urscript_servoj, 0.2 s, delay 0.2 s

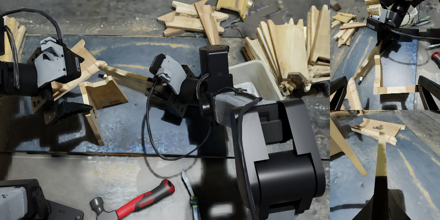R joints 26 116 57 10 -48 -41, 342 70 58, 9 86 -51, 100 -9 1, 10. L joints 20 64 52 -60 50 74, 246 182 205, 45 -65 -61, -86 -49 -11, 98. Camera -12 -63 832, 37 11 -92, 28 -96 0
servoj([0.4452, 2.0240, 0.9976, 0.1785, -0.8311, -0.7098]) # right
rq_move(230) # right
servoj([0.3481, 1.1226, 0.9135, -1.0422, 0.8764, 1.2990]) # left
rq_move(1) # left

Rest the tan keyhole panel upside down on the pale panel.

servoj([0.4464, 2.0187, 0.9947, 0.1777, -0.8340, -0.7005]) # right
rq_move(255) # right
servoj([0.3593, 1.0683, 0.8520, -1.0928, 0.9129, 1.2715]) # left
